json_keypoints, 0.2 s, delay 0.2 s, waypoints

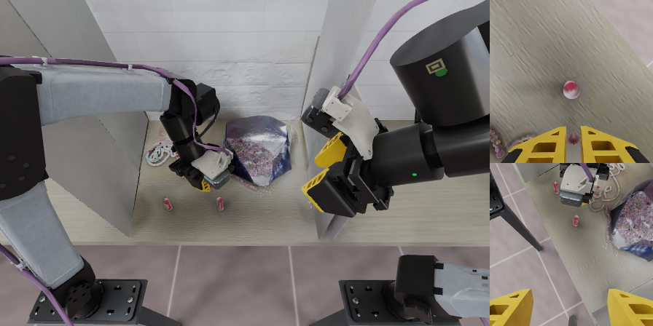R 110 -105 284, 32 60 -74, 88 -47 0, 48. L 227 81 77, -29 -28 -91, -76 65 4, 6. Camera -81 -9 549, 62 1 -78, 0 -100 -1
{"right": {"points": [71.9, -176.7, 371.8, 79.7, -88.8, 283.6, 139.8, -120.7, 283.4]}, "left": {"points": [262.0, 114.4, 186.5, 217.1, 88.9, 77.5, 236.5, 72.3, 76.4]}}

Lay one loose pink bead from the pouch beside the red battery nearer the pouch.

{"right": {"points": [71.8, -176.7, 371.2, 79.0, -88.9, 282.6, 140.1, -121.4, 282.5]}, "left": {"points": [258.7, 119.6, 166.2, 220.6, 85.1, 57.2, 236.8, 71.2, 58.1]}}
